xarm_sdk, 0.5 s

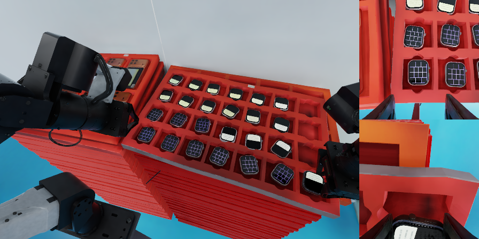R 201 -179 7, -1 9 -100, -100 -4 1, 47. L 202 270 140, 57 -4 -82, -7 -100 0, 47. Camera -19 30 465, 57 27 -77, 27 -95 -14
right.set_servo_cartesian([200.6, -179.4, 6.5, 179.6, 5.3, -87.9])
right.set_gripper_position(411)
left.set_servo_cartesian([202.2, 270.3, 140.1, 179.7, -35.2, -3.9])
left.set_gripper_position(405)

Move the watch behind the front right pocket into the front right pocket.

right.set_servo_cartesian([200.5, -181.4, 7.8, 179.8, 5.2, -88.2])
right.set_gripper_position(324)
left.set_servo_cartesian([202.0, 270.4, 139.8, 179.8, -35.1, -3.9])
left.set_gripper_position(404)
